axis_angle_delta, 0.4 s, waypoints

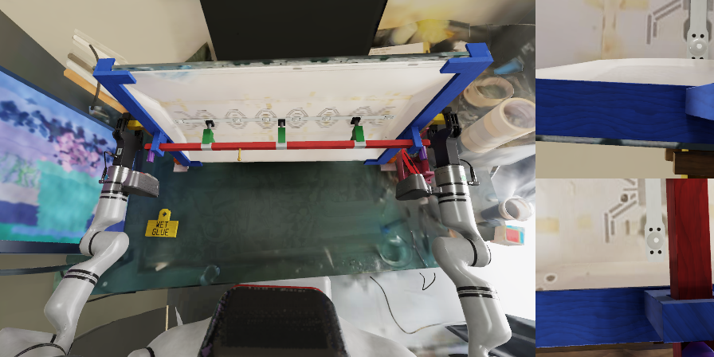R 496 -410 244, 100 -7 4, -4 -2 100, 46. L 502 416 244, 100 0 4, 4 -3 -100, 46. Camera 146 -4 750, 35 6 -94, 2 -100 -6

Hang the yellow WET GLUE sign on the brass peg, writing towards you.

right position: -0.1 0.0 0.2; rotation: -0.42 -0.80 0.43 0.2; gripper: 6.6
left position: 0.0 -0.2 0.3; rotation: -0.64 -0.76 -0.13 0.5; gripper: 6.6
